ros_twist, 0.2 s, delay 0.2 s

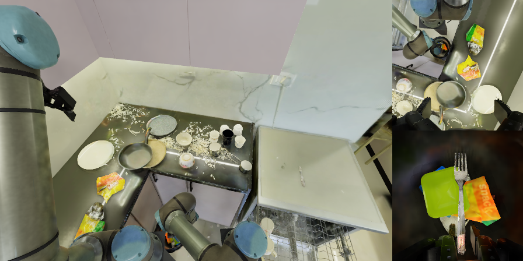R 253 191 -711, 1 2 -100, -3 100 2, 24. L 250 367 599, 12 4 -99, -7 100 3, 87. Camera -126 -28 935, 68 -1 -74, -3 -100 -2

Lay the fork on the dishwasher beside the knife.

right_twist: {linear: {x: 0.002, y: -0.002, z: -0.033}, angular: {x: 0.00, y: 0.00, z: 0.00}}
right_gripper: {position: 0.021}
left_twist: {linear: {x: 0.000, y: 0.000, z: 0.000}, angular: {x: 0.00, y: 0.00, z: 0.00}}
left_gripper: {position: 0.088}
